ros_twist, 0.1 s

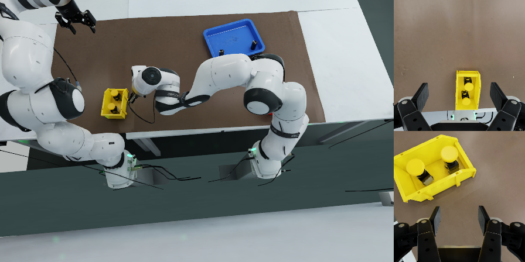R 290 274 145, 25 45 -86, 85 -53 -3, 56. L 514 450 340, -4 -4 -100, -4 -100 4, 87. Camera -243 -16 1138, 30 -2 -95, -6 -100 0

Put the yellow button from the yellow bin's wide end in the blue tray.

right_twist: {linear: {x: -0.108, y: 0.183, z: -0.027}, angular: {x: 0.07, y: -0.04, z: 0.28}}
right_gripper: {position: 0.056}
left_twist: {linear: {x: 0.000, y: 0.000, z: 0.000}, angular: {x: 0.00, y: 0.00, z: 0.00}}
left_gripper: {position: 0.087}
